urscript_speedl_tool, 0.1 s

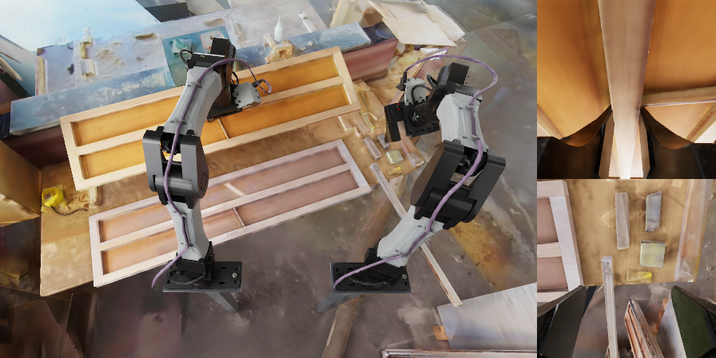R 391 699 536, -16 86 48, 96 2 29, 86. L -168 665 581, -8 94 34, 31 35 -89, 24. Camera 856, 0 88 48, 100 0 0

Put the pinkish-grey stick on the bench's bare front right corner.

speedl(in_tool([0.003, 0.000, 0.003, 0.00, 0.00, 0.00]), a=5) # right
rq_move(0) # right
speedl(in_tool([-0.004, -0.019, 0.126, -0.38, -0.03, -0.03]), a=5) # left
rq_move(255) # left
